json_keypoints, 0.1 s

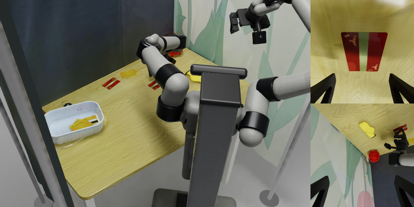R 309 -92 440, 47 17 -87, -34 94 1, 89. L 480 264 41, -28 20 -94, -57 -82 -1, 73. Base. Camera -796 81 1031, 73 11 -67, 15 -99 0
{"right": {"points": [253.2, -113.0, 543.8, 327.5, -143.3, 439.2, 290.6, -40.7, 440.2]}, "left": {"points": [513.0, 240.0, 153.7, 452.9, 226.4, 40.8, 506.2, 302.2, 41.4]}, "base": [0.0, 0.0, 0.000]}

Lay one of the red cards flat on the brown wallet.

{"right": {"points": [253.4, -113.2, 543.7, 327.4, -143.3, 438.9, 290.6, -40.7, 440.1]}, "left": {"points": [513.7, 239.4, 149.4, 453.5, 225.4, 36.4, 507.4, 301.7, 36.9]}, "base": [-0.1, 0.0, 0.000]}
